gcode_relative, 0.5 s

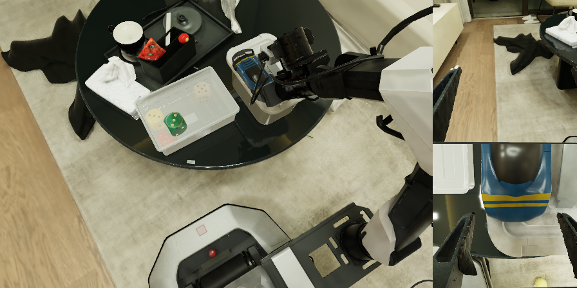R 415 -323 171, 50 0 -87, 1 -100 0, 71. L 123 328 265, 100 1 -2, 1 -100 -3, 101. Camera 162 -23 742, 32 -18 -93, -49 -87 0

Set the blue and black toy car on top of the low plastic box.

T1 G91 G1 X8.1 Y4.3 Z-7.7 A0.0 B0.0 C0.0 S72.1
